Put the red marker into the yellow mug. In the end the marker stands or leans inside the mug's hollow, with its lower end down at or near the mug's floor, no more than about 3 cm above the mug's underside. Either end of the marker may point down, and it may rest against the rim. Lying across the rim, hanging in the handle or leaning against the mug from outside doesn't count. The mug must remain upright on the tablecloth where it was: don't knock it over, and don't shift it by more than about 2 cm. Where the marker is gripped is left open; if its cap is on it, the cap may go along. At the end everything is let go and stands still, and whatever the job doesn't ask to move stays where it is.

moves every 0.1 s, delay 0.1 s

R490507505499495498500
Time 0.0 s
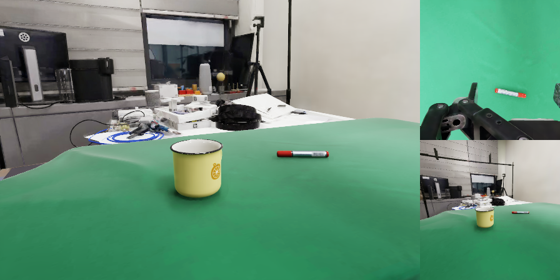C515 R598469372479597486405477480088e613375265

R480513509499490496500
R470520515499484493491
R465524521498481491492
R469521522498482492494
R470521525498482492500
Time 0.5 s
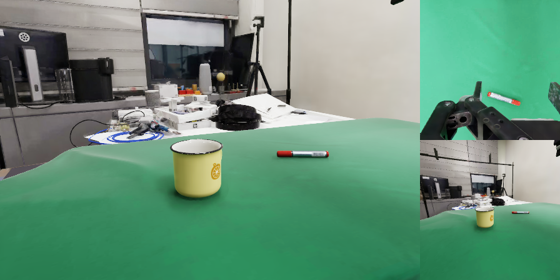C515 R589474373486597482407481468079e610375270

R472521527499481492500
R476518525499483493500
R473520525499482492491
R471521526499481492491
R473519525499483493494
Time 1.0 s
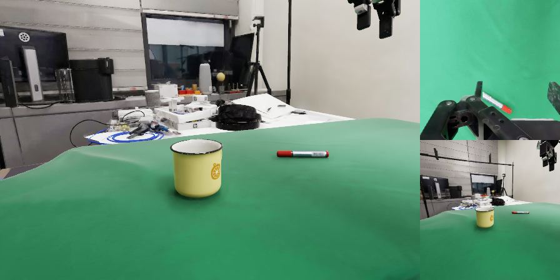C515 R578483379500598478415488449074e603376283

R471521526498482493500
R470522527498481492500
R474520525499483493500
R471521525498482492492
R470523526498481492492
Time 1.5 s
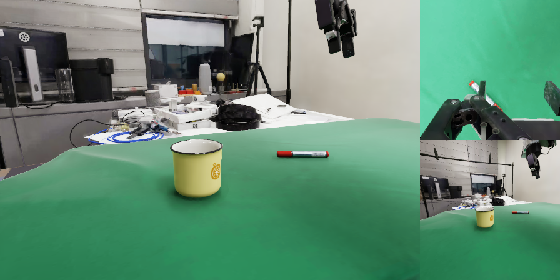C515 R567492384513597477427494431070e595381295

R473520525498483493494
R472522525498482493500
R472524525497481492500
R475521523497483492500
R474523523497483492492
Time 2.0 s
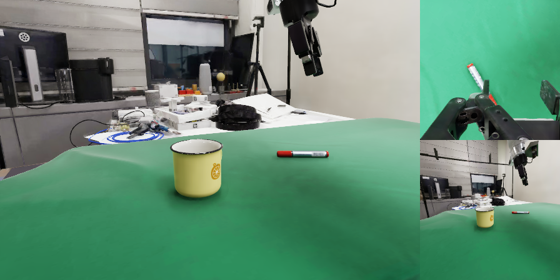C515 R556501391526595481444498417062e586387305

R473525524497482492492
R476522522497484492494
R476525522497483492496
R476528523497482491500
R479526521497483492500
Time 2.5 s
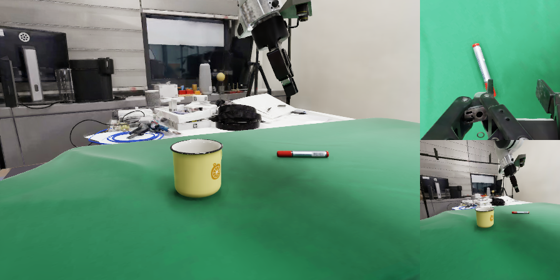C515 R546511397538592486463501407052e577397313

R482529520497484492500
R486528519497485492500
R489526518498486493500
R491521516498488494500
R495517513498491495500
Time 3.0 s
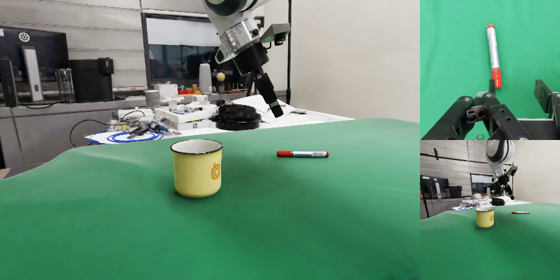C515 R541523401548588492482501402050e569407319

R499513512499493496500
R502510510499494497500
R502507509499495498500
R501506508500496499500
R501506509500496499500
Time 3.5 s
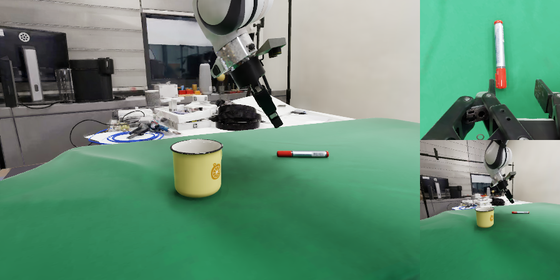C515 R541529402552585494489500401050e567412321

R501507509500496499500
R501508509500496499500
R501506508501497499500
R500503508
R499500508
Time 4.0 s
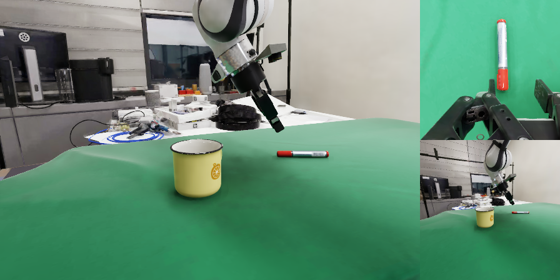C515 R542532403553585495492499400050e566413322

R499499507
R499498507
R499498507
R499499506
R499500505
R500501503
